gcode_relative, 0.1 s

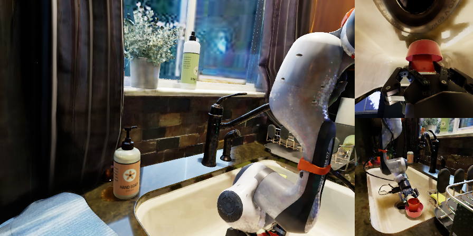R 444 -11 -156, 10 -83 -55, 99 14 -3, 72. Camera 149 608 318, 82 -54 -20, -53 -84 8

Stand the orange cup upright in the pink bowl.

G91 G1 X0.1 Y0.2 Z0.4 A0.0 B0.0 C0.0 S31.3
